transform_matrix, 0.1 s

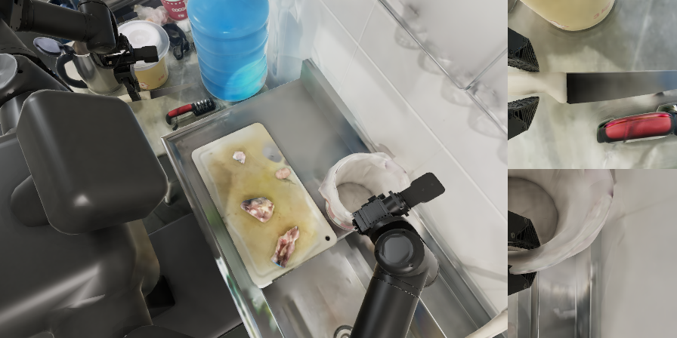R 570 -201 289, 50 -1 -87, -1 -100 0, 9. L 122 615 99, -1 -2 -100, -27 -96 2, 32. Camera 172 -211 1080, 18 33 -93, 88 -48 0
right matrix: 0.867 -0.011 0.499 0.570 -0.009 -1.000 -0.007 -0.201 0.499 0.001 -0.867 0.289; gripper: 0.009
left matrix: 0.964 -0.266 -0.014 0.122 -0.266 -0.964 -0.022 0.615 -0.007 0.025 -1.000 0.099; gripper: 0.032

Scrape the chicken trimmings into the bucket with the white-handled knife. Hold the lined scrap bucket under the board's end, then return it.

right matrix: 0.868 -0.015 0.497 0.566 -0.011 -1.000 -0.011 -0.219 0.497 0.005 -0.868 0.287; gripper: 0.000
left matrix: 0.966 -0.258 -0.017 0.122 -0.259 -0.965 -0.040 0.613 -0.006 0.043 -0.999 0.135; gripper: 0.000
